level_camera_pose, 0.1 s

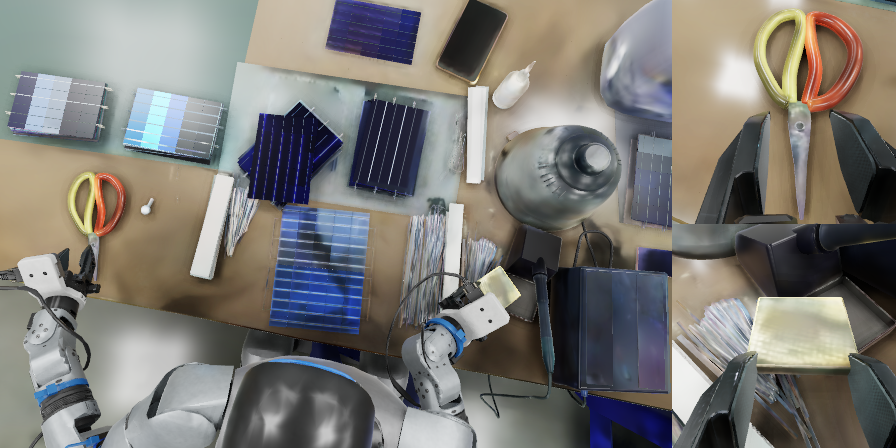R 252 815 -3, 71 53 46, 56 -1 -83, 49. L -436 805 74, -13 55 82, 99 -1 16, 34. Camera 864, 0 99 15, 100 0 0
R563704249571553546556499417049 L391701269487555582599499516034

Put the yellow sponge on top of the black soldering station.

R561703250569552550559499419046 L391701269487555582599500516035
